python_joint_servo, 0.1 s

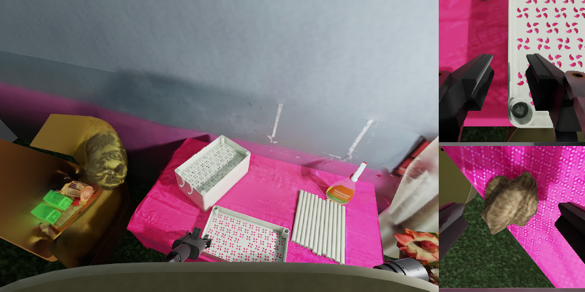R joints -112 61 84 -101 25 75 -25, 242 -413 34, 0 0 -100, 58 -82 0, 78. L joints -79 -108 134 -64 48 43 -47, 465 78 60, 54 -19 -82, -33 -94 0, 33. Torso joints 402. Base. Camera 118 1 977, 70 0 -72, 0 -100 0
right.servo_j([-1.963, 1.068, 1.474, -1.768, 0.435, 1.314, -0.430])
right.gripper.move(0.078)
left.servo_j([-1.379, -1.888, 2.339, -1.116, 0.844, 0.742, -0.814])
left.gripper.move(0.033)
torso.move(0.402)
base.move(0.000, 0.000, 0.000)

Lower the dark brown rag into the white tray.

right.servo_j([-1.960, 1.072, 1.471, -1.753, 0.432, 1.302, -0.434])
left.servo_j([-1.409, -1.856, 2.399, -1.094, 0.829, 0.749, -0.897])
left.gripper.move(0.031)
